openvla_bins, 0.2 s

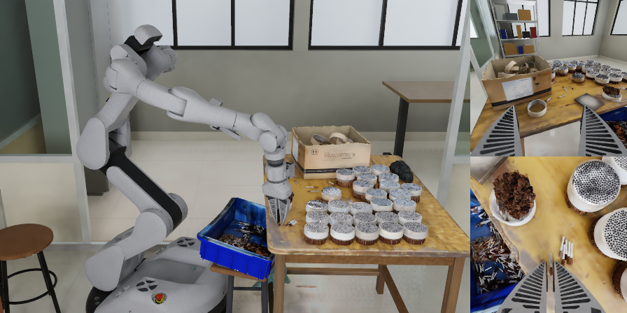R 166 233 1767, 10 89 45, 80 19 -56, 11. L 40 -106 2213, 88 46 -15, -33 34 -88, 119. Camera 843, 0 -94 -34

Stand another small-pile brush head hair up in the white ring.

128 128 129 128 128 128 28 128 128 128 128 128 128 253
